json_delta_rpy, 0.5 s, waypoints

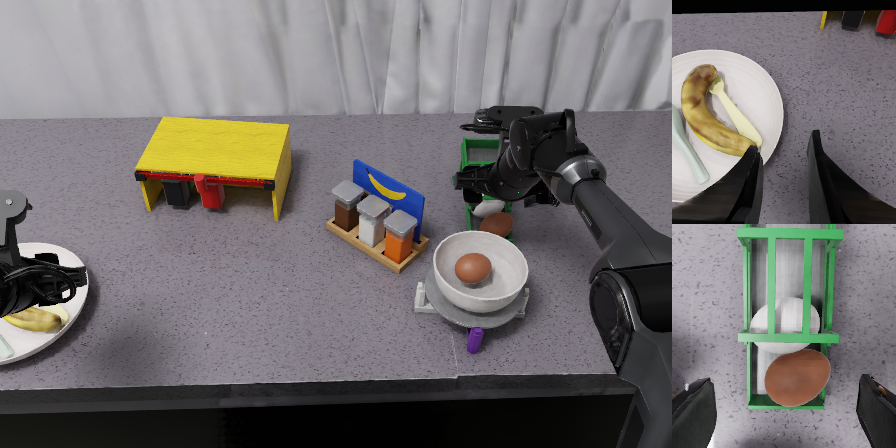R 458 -245 107, 51 -1 -86, -3 -100 0, 76. L 231 338 185, 74 11 -66, 14 -99 0, 30. Camera -251 0 726, 72 0 -69, 0 -100 0

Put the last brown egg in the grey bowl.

{"right": {"position": {"x": -7.7, "y": 0.1, "z": -28.6}, "rotation": {"roll": -0.1, "pitch": 4.1, "yaw": -0.5}}, "left": {"position": {"x": -0.1, "y": 0.2, "z": -0.1}}}
